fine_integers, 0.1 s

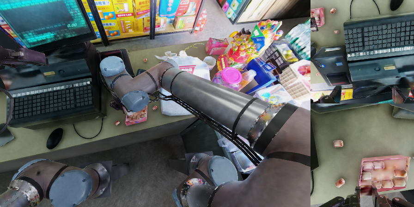R 314 100 129, -14 0 -99, -3 -100 0, 23. L 376 343 438, 51 0 -86, 0 100 1, 87. Camera 74 1 766, 39 -8 -92, -9 -99 5
31401,9971,12947,-31306,438,2279,2321,37616,34323,43836,63,26092,55,8711

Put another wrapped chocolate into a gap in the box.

29826,10001,12120,-31361,-1326,2285,4,37617,34323,43839,63,26092,55,8712
